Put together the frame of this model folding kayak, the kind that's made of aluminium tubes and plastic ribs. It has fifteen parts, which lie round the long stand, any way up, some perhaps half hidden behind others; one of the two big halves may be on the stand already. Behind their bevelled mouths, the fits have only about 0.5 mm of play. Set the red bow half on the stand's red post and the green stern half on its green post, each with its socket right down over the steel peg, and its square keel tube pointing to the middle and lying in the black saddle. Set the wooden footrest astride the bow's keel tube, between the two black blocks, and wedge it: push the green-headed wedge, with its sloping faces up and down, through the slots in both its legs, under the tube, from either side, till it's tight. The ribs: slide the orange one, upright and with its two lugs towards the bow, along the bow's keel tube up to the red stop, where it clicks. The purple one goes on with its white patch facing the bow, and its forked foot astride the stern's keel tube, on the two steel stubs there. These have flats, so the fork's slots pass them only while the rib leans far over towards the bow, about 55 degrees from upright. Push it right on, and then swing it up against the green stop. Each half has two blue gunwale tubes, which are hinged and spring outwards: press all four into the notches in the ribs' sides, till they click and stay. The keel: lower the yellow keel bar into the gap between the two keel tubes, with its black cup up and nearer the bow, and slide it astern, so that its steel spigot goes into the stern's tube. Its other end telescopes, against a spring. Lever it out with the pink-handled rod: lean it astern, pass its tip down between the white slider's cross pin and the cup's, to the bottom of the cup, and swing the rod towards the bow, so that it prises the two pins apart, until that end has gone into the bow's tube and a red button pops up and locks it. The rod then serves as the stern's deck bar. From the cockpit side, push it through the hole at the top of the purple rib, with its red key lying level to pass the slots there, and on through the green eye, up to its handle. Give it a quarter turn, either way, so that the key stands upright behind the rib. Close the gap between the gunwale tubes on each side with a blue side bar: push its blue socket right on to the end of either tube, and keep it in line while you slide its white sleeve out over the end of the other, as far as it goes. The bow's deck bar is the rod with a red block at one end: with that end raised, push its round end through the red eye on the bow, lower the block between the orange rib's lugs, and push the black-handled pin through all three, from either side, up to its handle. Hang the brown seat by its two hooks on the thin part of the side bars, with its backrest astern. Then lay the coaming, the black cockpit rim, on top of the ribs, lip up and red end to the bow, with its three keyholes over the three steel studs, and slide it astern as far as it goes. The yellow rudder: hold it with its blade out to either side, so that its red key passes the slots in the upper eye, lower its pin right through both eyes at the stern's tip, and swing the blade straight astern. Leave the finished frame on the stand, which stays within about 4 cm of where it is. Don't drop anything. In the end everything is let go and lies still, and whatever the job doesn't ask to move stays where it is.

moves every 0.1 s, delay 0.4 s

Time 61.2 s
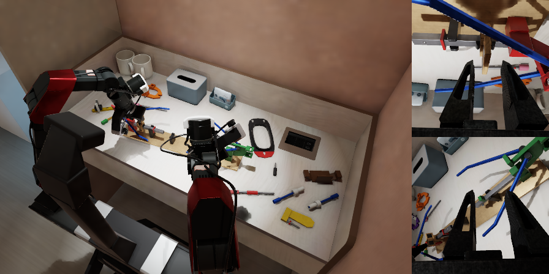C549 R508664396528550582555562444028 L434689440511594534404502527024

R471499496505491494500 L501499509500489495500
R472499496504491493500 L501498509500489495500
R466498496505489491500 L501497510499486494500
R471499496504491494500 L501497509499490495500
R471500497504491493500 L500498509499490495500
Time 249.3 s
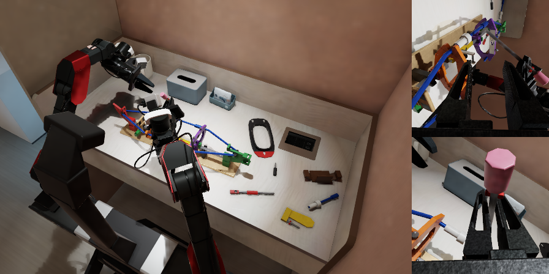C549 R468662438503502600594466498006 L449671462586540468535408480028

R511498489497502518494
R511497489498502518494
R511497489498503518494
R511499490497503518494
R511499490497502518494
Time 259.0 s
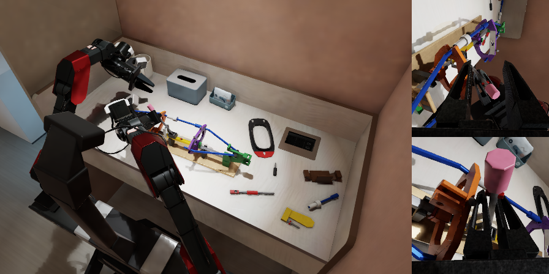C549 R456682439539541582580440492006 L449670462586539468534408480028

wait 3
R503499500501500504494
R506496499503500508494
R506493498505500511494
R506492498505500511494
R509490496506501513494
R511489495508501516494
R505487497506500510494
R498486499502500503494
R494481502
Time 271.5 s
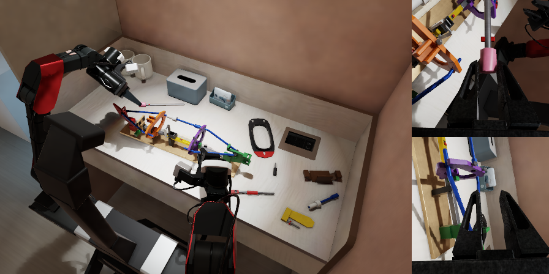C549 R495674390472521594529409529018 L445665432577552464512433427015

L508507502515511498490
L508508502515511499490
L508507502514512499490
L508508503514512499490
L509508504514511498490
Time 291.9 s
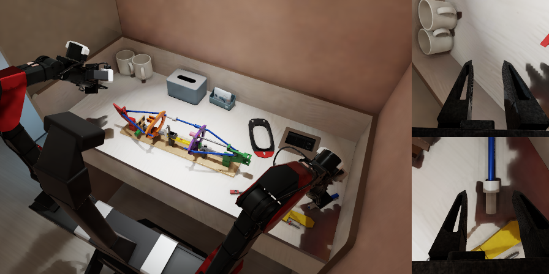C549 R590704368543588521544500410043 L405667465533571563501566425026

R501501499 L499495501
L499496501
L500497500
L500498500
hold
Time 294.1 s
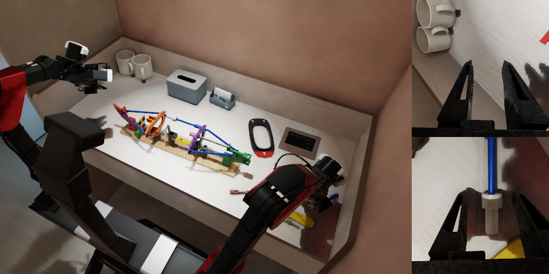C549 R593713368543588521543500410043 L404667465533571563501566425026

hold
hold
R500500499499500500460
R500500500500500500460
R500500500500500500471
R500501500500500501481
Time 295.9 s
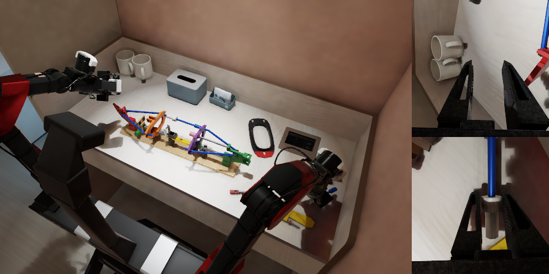C549 R590707370540589522548499413019 L420669459548560564494575434026

R486482513502492498490 L515508482503507498500
R482480514501489497490 L519507476504509496500
R476475519502486496490 L524511469504511496500
R484481513502491497490 L514509480502507498500
R484481511502492497490 L512509478502507498500
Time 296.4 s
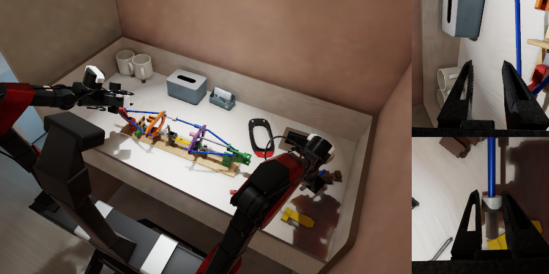C549 R582697378539587530563498423019 L433672449563551559489581442026

R479480512502489497490 L514508473503509496500
R474475515502486497490 L516510465503512496500
R483481510502491497490 L509508477502507498500
R482481509503491497490 L509510477501507498500
R476479510502488497490 L511512472502509497500
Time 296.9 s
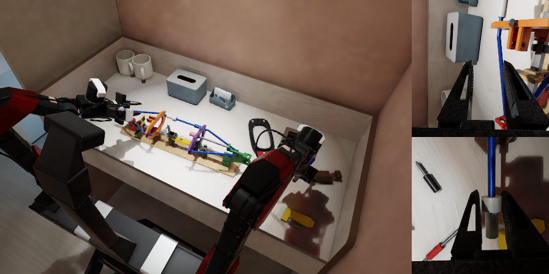C549 R573690384536585538577496436019 L442675437575542551487585449026

R472476511502487497490 L511516469501510498500
R471475512503486496490 L511522475500508500500
R469476512503485496490 L512526481500506501500
R473479510503487497490 L509525486499505503500
R472482511502486497490 L506522492499503504500
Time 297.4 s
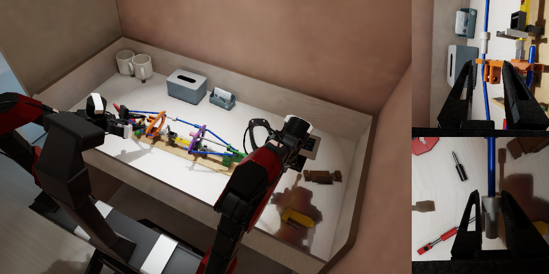C549 R562682388531584545587494452019 L448679423585535540485588455026

R468484513501483496490 L506517496499501503500
R474488511501487497490 L505514498
R474490511502487498490 L502509499
R469491513501484497490 L500504500
R475492511501488498490 L500502500
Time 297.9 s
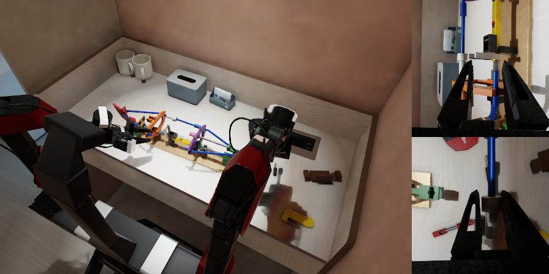C549 R549674393523581554596489476019 L453687417587537534481587455026

R473492510501487498490 L500502500
R469492511500484497490 L500502500
R474493509501487498490 L500502500
R474493508502487498490
R468493508501484497490
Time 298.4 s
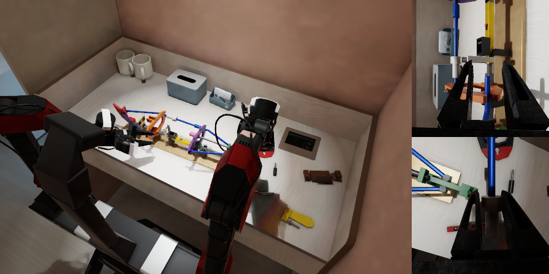C549 R537671398514580558599485497019 L453689417586538534480587455026

R472493506501488498490
R473495508501487498490
R468497509500484497490
R473498508500488499490
R473502509500488499490
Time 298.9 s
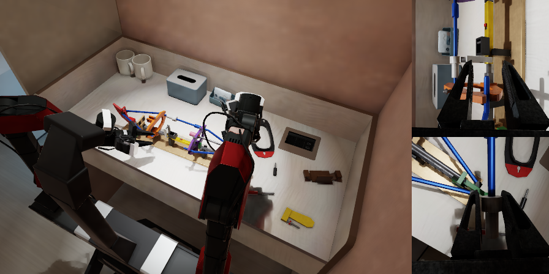C549 R523669402502580561596481521019 L453690417586538534479587455026

R470506512500484498490
R473506511500486499490
R474508510499488499490
R469509512499485498490
R470508511499487498490
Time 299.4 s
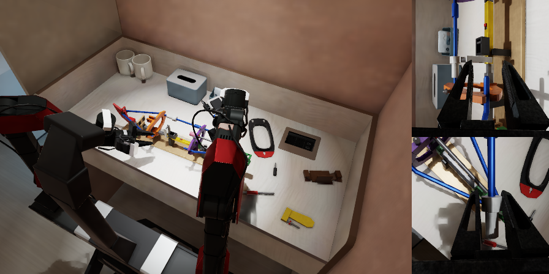C549 R512669405493580560589478540019 L453690417586538534479587455026

R471509510499487499490
R467511509500485498490
R471510507500487499490
R469510506499487499490
R467511506500485498490
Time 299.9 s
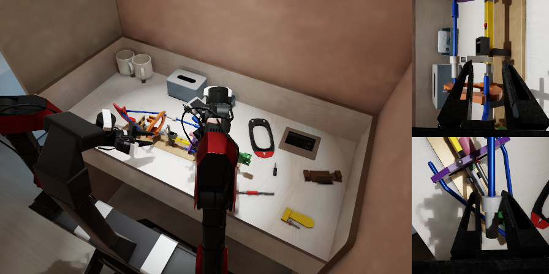C549 R497673410481581555575476562019 L453690417586538534479587455026

R468510505500486499490
R470511504500488499490
R472509505501489499490
R473508504501489500490
R482505503500492500490
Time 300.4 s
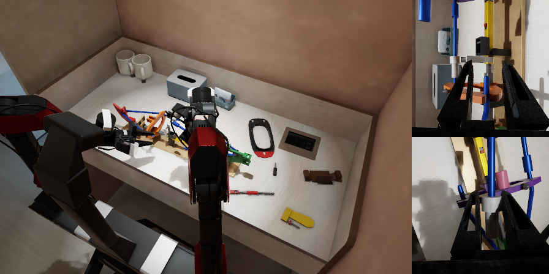C549 R482679412471583548557475578019 L453690417586538534479587455026

R488507501500495500490
R490508500500496500490
R490508499500496500490
R491507499500497500490
R492506500500497500490
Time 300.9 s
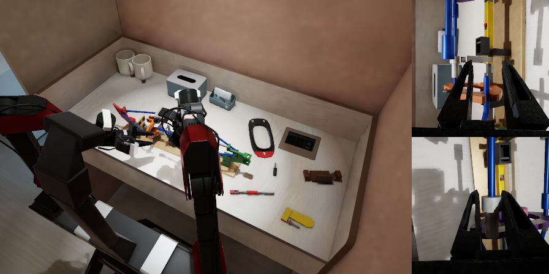C549 R473683414465583544546474585019 L453690417586538534479587455026

R493505499
R494506499
R495507498500498500490
R496505498
R497502498
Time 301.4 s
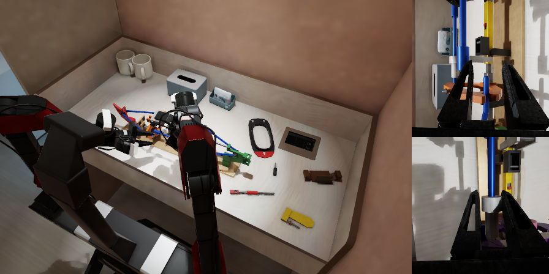C549 R470686414464583542541474587019 L453690417586538534479587455026

R497501498
R497500498
R497500497
R497501497
R497500498
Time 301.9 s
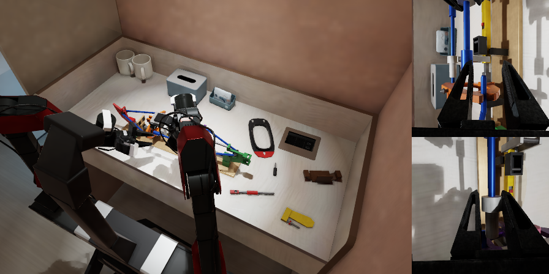C549 R470688414464583543541473587019 L453690417586539533478586454026

R497500498
R498499499
hold
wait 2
R500501500500501501490
R501504501499502502490
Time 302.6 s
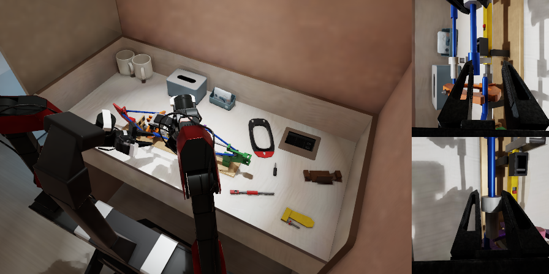C549 R469689414463583541540474588019 L453690417586538533479587455026

R501506501
R501507501
R502508501
R503508502
R504505503
R500500500500500500490
R500500500
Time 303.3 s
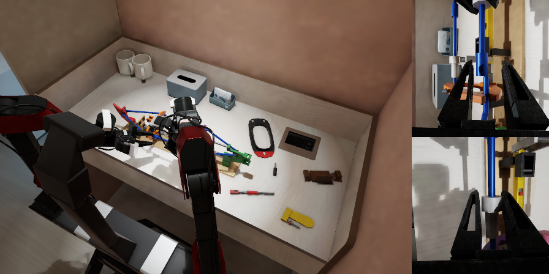C549 R468692413462583540541476588019 L453690417586538534479587455026

hold
R502500501
R502499502
R503499503
R503499503
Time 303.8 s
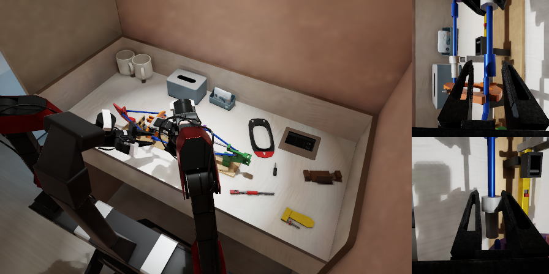C549 R468693412461584539540477589019 L453690417586538534479587455026

R503500503
R506500504501502499490
R508500504501503499490
R508500506501503499490
R506500507
R504501506
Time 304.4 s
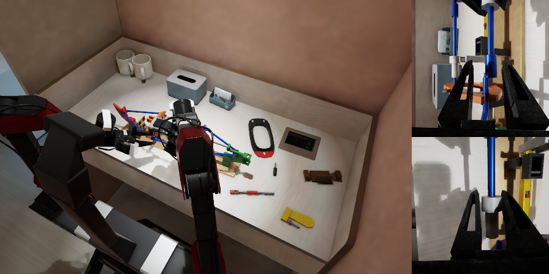C549 R468693412461583539540477589019 L453690417586538534479587455026

R504501506
R504502504
R503502502
R503502501
R503502501
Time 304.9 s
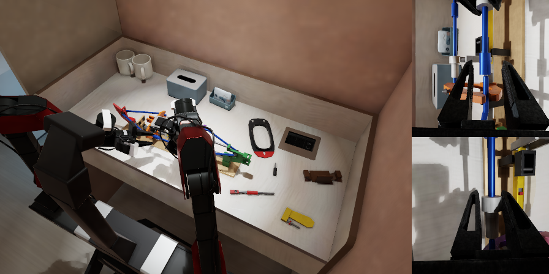C549 R469693414462583542542475587019 L453690417586538534479587455026

R502501501
hold
hold
hold
hold
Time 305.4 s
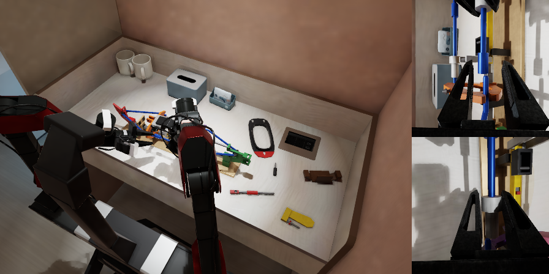C549 R470693415463583541542476587019 L453690417586538534479587455026

R500500498500499500490
R499499497501498501490
R499499497
hold
R499498500
R499498500
R499498500
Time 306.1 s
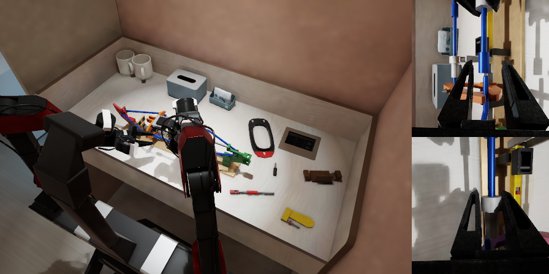C549 R470694414462583541541476588019 L453690417586538534479587455026

hold
hold
hold
hold
hold
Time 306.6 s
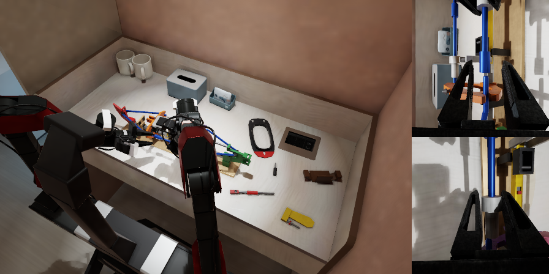C549 R470693414462583541541475588019 L453690417586538534479587455026

R498500500
R497500499
R498500499
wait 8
R499501500
R498501499499500499490
R497501500
R497501501
R497500502
R497501502
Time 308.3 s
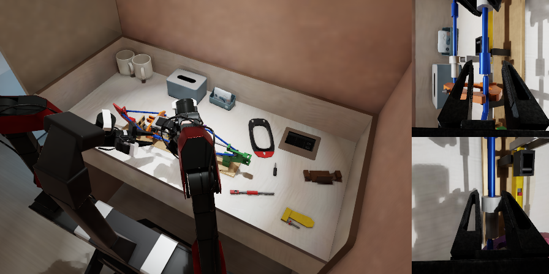C549 R469693414462583541541475588019 L453690417586538534479587455026

R496502502
R496502502
R496501502
R496501502
R496501502
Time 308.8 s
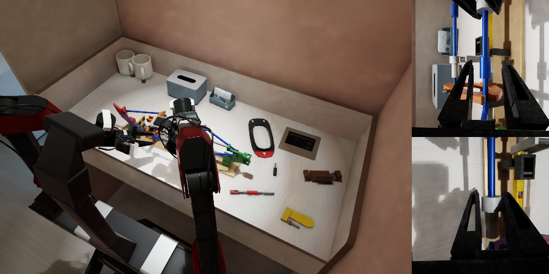C549 R468693414462583541541475588019 L453690417586538534479587455026

R497501501
R498501501
hold
hold
hold
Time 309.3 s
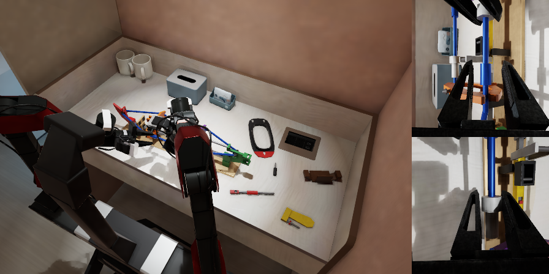C549 R466693415462583541541475588019 L453690417586538534479587455026

R500501501499500501490 L504501501
R501502501 L508502503
R502502501 L511503504
R502501501 L510503504
R501502500 L509502503
L508502503
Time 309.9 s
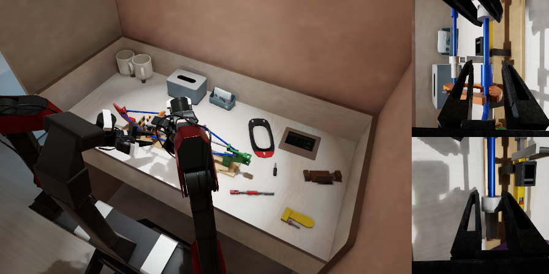C549 R466693415462583540541476588019 L454690417586539534479587455026

L508502503
L506502502
L505501501
L504501501
L503500501
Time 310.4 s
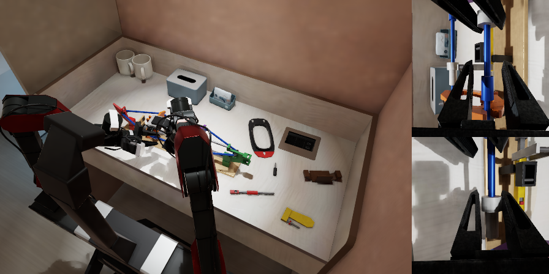C549 R466693415462583540541476588019 L458692419586539534479587455026

hold
hold
hold
L501499500500500500475
L501499500500500500475
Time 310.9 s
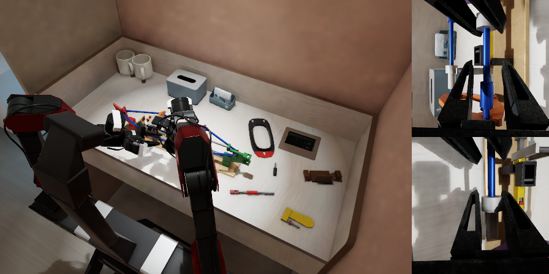C549 R466693415462583540541476588019 L459693419586539534479586455026

L501500500500500500488
L500500500500500500495
L500500500500500500495
L500500500500500500495
hold
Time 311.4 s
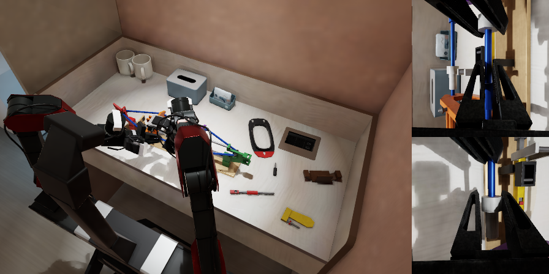C549 R466693415462583541541476588019 L460692419586539534479587455006

hold
L499500502
L499500504
R502500499 L498500505
R503499498 L498500506
R504499497 L498501505
R506499496 L498500505
R507500496 L498500505
R508501495 L498500505
R506501496 L498500504
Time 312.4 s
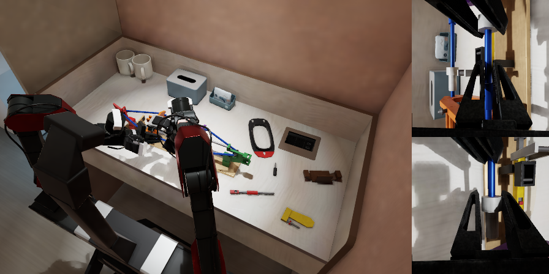C549 R466693415461583541541476588019 L460692419587539532478586455006

R505501497 L498500504
R503500497 L498500504
R503500497 L498499504
R503500497 L498500504
R503501497 L498500504
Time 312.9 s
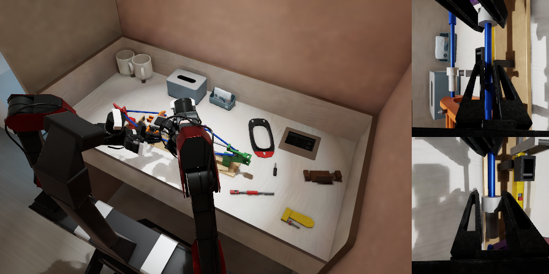C549 R468693415461582541541475588019 L460692420587539532478586455006

R502500498 L498500504
R501501498 L498500504
L498500504
L498500504
L498500503
R500500498 L499500503
R501499497499501501490 L498500504
R502499497 L498500504
R502500497500500500490 L499500503
R502500498 L498500503
R502500498 L498500503
R501500498 L499500504
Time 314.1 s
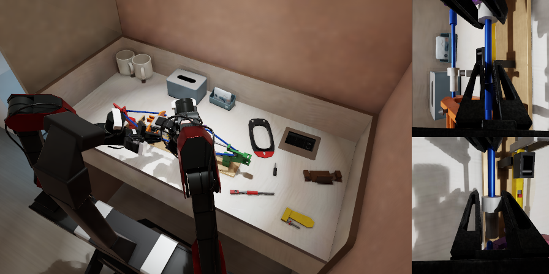C549 R469693414462583541541476588019 L460692420587538531478586455006

R501500499 L498501504
R502500498 L498500503
R503500498499499501490 L498500504
R504500497 L498500504
R503500497 L499500504
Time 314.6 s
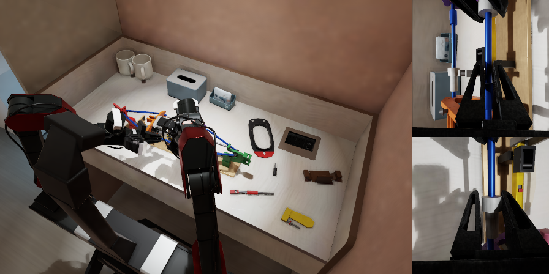C549 R470693414462583541541475588019 L460692420587538531478587455006

R503500497 L499500503
R503501497499499500490 L498500503
R501501498 L499500504
R501501498 L499500504
R501501498 L498500503
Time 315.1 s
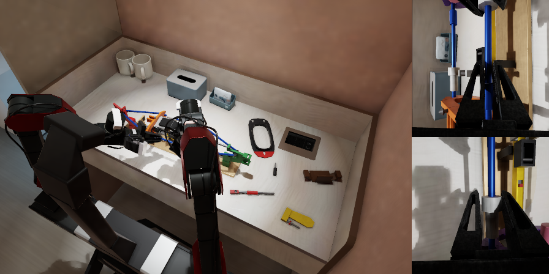C549 R472693413461583541541476588019 L460692420587538531478586455006

R501501498 L498500503
R500500500500500500490 L499500503
L499500503
L499500504
L499500503
R500500500500500500514 L498500503
R500500500500500500514 L498501503
R500500500500500500511 L499500503
R500498502 L499500503
R500498502 L499500503
R500499502 L498500503
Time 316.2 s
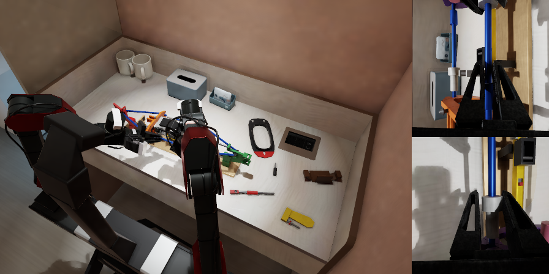C549 R473693412461583539541477588031 L460692420587538532479587455006

L498500503
L498500503
L498501502
L497501503
L496501504
L497501504
L497501504
L497501504
L497501504
L497501504
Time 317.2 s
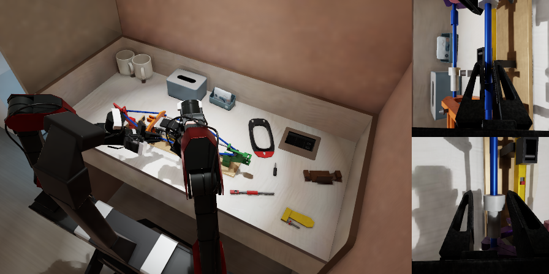C549 R473693412461583540541477588032 L460692420587538532479587455006

L497501504
L497501504
L497501504
R500500500500500500512 L497501504500499501514
R500500500500500500512 L497501504500499501514
R500500500500500500507 L498501502500499501510
L499501498
L502499492499503499500
L502499493499503499500
L502500495
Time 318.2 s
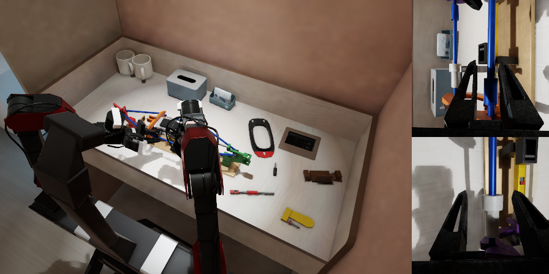C549 R473693412461583540541477588043 L458692423585539536480587454019

R503490497 L494496494
R506481494 L486494492
R509474490500503501500 L480485495500499500500
R510472487499505501500 L479478500500497501500
R509477484497509501500 L481472512500493501500
